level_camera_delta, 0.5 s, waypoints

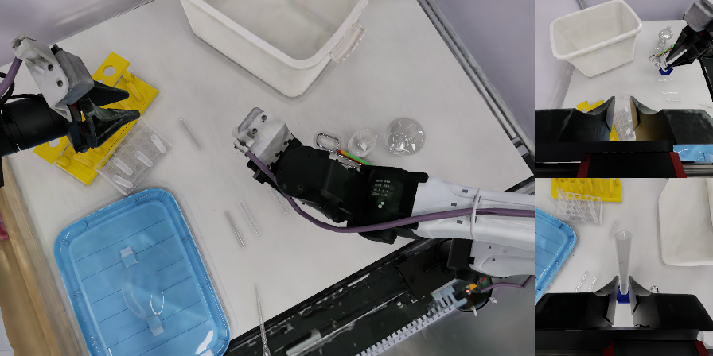R 4 629 168, -62 56 55, 59 -12 80, 19. L -202 529 222, 79 36 50, 52 6 -85, 33. Camera 757, 1 98 21, 100 -1 0

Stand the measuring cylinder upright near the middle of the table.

R440480551526514541481 L510515493494505496501
